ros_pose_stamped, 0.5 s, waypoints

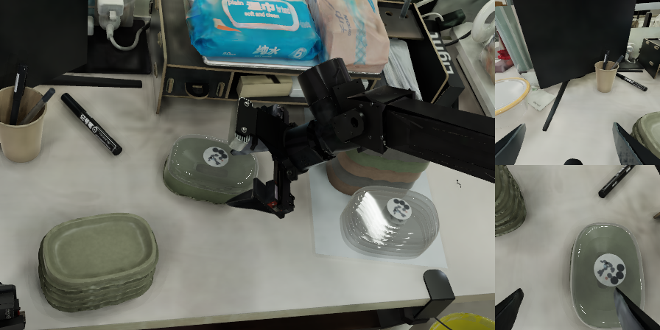R 412 -37 74, 16 63 -76, 97 -23 1, 87. L 244 329 142, 98 13 -13, 12 -99 -4, 88. Camera -105 192 772, 59 -27 -76, -17 -96 21
right_pose: {position: {x: 0.4116, y: -0.0374, z: 0.0738}, orientation: {x: -0.736, y: -0.583, z: -0.274, w: 0.208}}
right_gripper: {position: 0.0870}
left_pose: {position: {x: 0.2437, y: 0.3285, z: 0.1424}, orientation: {x: -0.750, y: -0.032, z: -0.659, w: 0.055}}
left_gripper: {position: 0.0878}

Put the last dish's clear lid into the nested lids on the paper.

right_pose: {position: {x: 0.4422, y: -0.0775, z: 0.0713}, orientation: {x: -0.763, y: -0.527, z: -0.310, w: 0.208}}
right_gripper: {position: 0.0878}
left_pose: {position: {x: 0.2437, y: 0.3283, z: 0.1426}, orientation: {x: -0.750, y: -0.032, z: -0.659, w: 0.055}}
